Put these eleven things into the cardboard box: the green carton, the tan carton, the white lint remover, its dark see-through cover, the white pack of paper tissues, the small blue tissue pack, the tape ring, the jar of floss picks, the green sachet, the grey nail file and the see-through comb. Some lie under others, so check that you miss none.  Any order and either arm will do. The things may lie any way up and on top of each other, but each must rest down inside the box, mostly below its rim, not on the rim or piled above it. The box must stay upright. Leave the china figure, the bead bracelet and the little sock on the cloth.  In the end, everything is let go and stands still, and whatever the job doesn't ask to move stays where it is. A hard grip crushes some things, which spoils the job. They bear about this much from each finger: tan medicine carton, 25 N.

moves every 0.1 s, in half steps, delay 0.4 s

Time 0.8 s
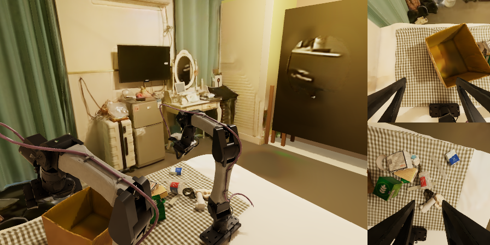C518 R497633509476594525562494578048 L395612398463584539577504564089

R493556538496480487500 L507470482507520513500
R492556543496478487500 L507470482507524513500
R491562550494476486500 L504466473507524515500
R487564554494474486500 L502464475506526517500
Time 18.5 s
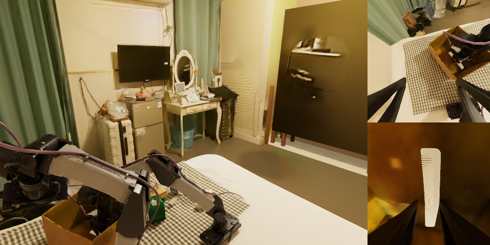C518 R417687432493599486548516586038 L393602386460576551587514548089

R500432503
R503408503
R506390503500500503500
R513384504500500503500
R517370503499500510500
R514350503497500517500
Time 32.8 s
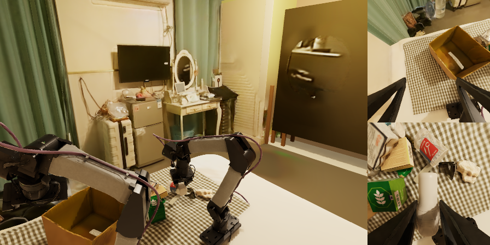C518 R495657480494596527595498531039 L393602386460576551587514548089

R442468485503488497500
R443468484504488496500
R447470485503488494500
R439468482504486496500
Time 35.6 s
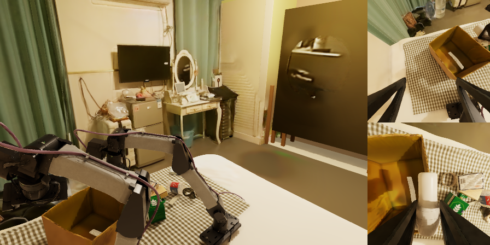C518 R423638453476593527559493580039 L393602386460576551587514548089

R433580488508486500500
R452572492506490497500
R466574495504494493500
R476576499504496490500
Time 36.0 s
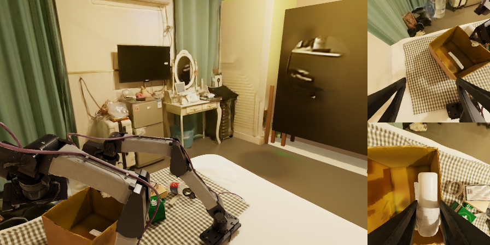C518 R414640450467590527553494585039 L393602386460576551587514548089

R480588497503496486500
R483602497503498483500
R486606497501498484500
R486586497500498489500
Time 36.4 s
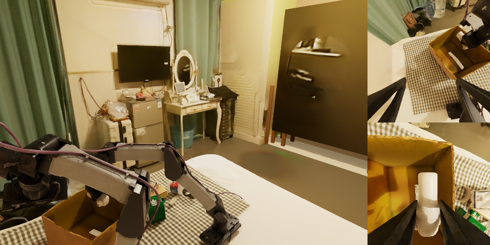C518 R409650449470591527550491586039 L393602386460576551587514548089

R487582499500498492500
R487580499501498493500
R490580499500500494500
R490566499
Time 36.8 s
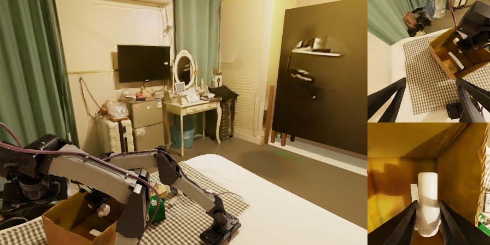C518 R409663449479594527549486586039 L393602386460576551587514548089

R490558499
R490552499
R493552499
R493548499
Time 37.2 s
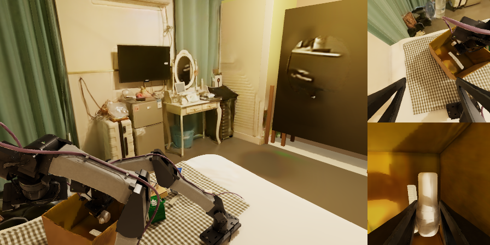C518 R409672449483595527548484586039 L393602386460576551587514548089

R490542499
R489538497
R491540497
R493542499
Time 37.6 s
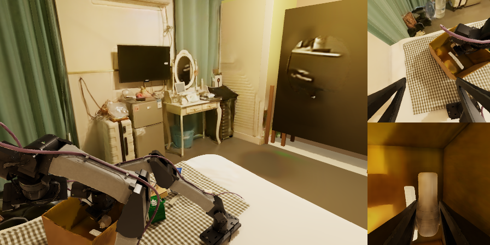C518 R409678449484595527548484586039 L393602386460576551587514548089

R496540499
R496536499
R496532499
R496530499
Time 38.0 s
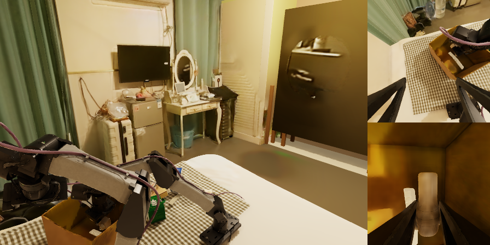C518 R408680449482595527548484586039 L393602386460576551587514548089

R496530499
R499530499
R499526499
R501516499
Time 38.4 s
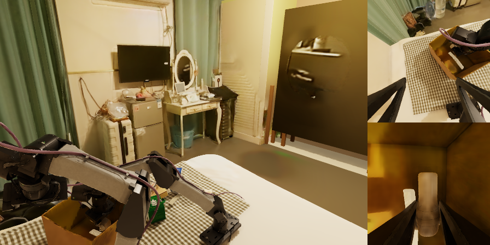C518 R408681449482595527548484586039 L393602386460576551587514548089

R499504499
hold
hold
hold
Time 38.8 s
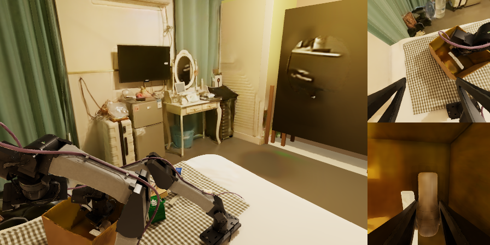C518 R408684449483595527548484586039 L393602386460576551587514548089

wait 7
R499502499500500500518
R499502499500500500518
R501502499500498497511
R506498500
R506496500
R506494500
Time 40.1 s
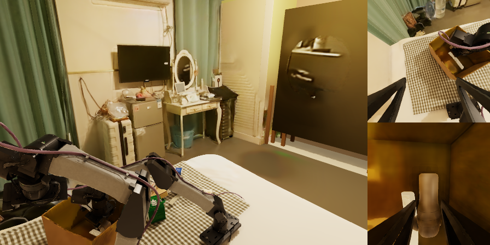C518 R407684449482595527548484586051 L393602386460576551587514548089

R503486500
R501478499
R500458500500500503500
R500442500
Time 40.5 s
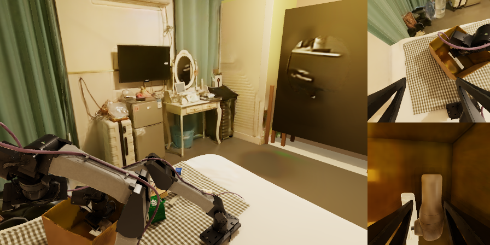C518 R408686449483595527548484586056 L393602386460576551587514548089

R500410500500498506500
R497376500500498511500
R500352500502496518500
R506330500502496524500
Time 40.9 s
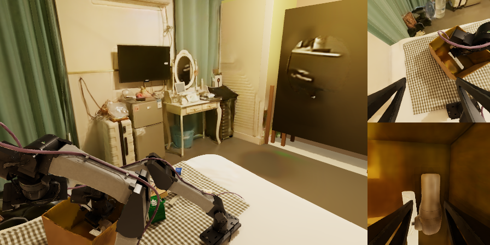C518 R408683449484595527548483586056 L393602386460576551587514548089

R506356500503496523500
R501348501502496530500
R503350503503494531500
R507350510506490531533
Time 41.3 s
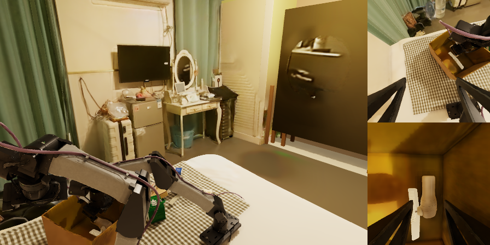C518 R407672449481594527548485586056 L393602386460576551587514548089

R510348515507486530533
R519368527510478521517
R527392538511474511500
R539424549513466498500
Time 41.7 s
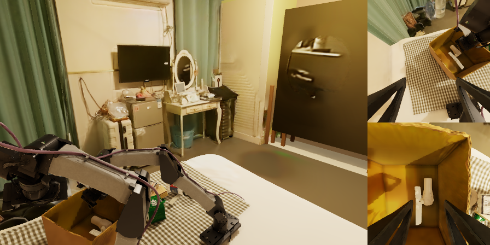C518 R407654449470591527548490587064 L393602386460576551587514548089

R547446560514460488500
R553460560514456480500
R557468556514452477500
R559468552512448476500
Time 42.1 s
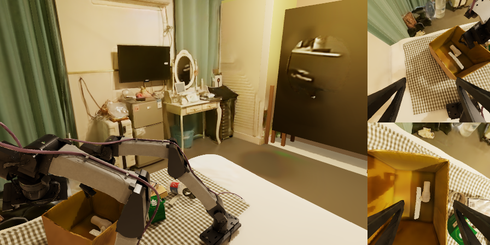C518 R409640451460588526540491591089 L393602386460576551587514548089

R559464552512446479500
R559462552510446481500
R557460550508446483500
R557472547504446482500
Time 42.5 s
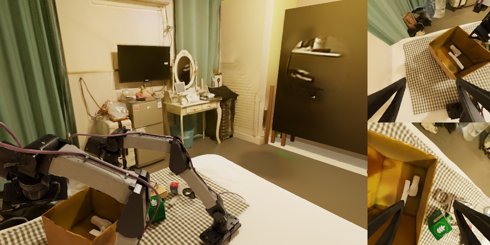C518 R415639461467591524520482596089 L393602386460576551587514548089

R557484544504446479500
R556498543500446477500
R554510542497446475500
R554526542494446475500
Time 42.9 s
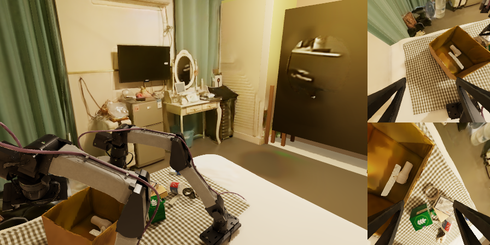C518 R423639470475595521495477597089 L393602386460576551587514548089

R554542542493446473500
R553558543491444475500
R553564543490444479500
R534544528491456486500
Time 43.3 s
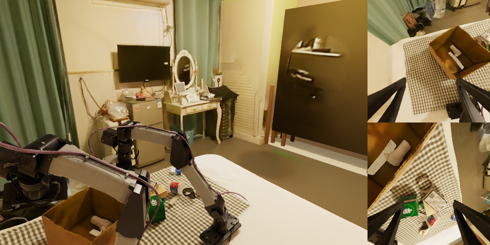C518 R431640479483597516470479593089 L393602386460576551587514548089

R529536531493456496500
R526534536493452499500
R524532527493460499500
R527522535494460503500
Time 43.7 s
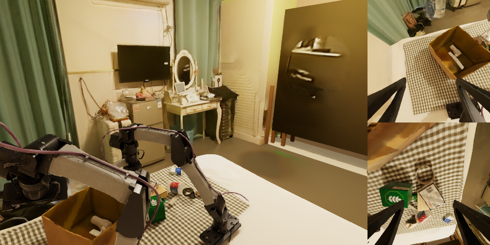C518 R440650487495599509447489584089 L393602386460576551587514548089

R524520532496460504500
R527522529494460503500
R517504522497470506500
R513500518497474509500
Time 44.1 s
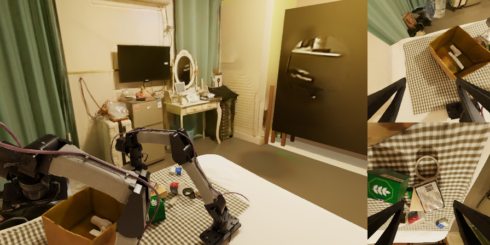C518 R444657492498600505432495573089 L393602386460576551587514548089

R513502513497476506500
R517502511496478504500
R516496513497482506500
R514498511497484506500
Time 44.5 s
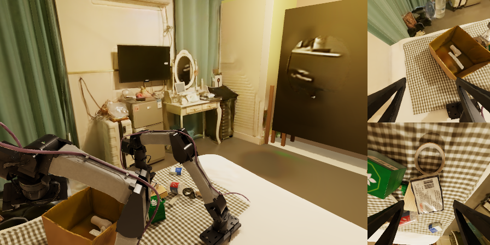C518 R447663497499600503422498562089 L393602386460576551587514548089

R514498508496486504500
R513496507496486504500
R514496508496486504500
R514498505497488503500
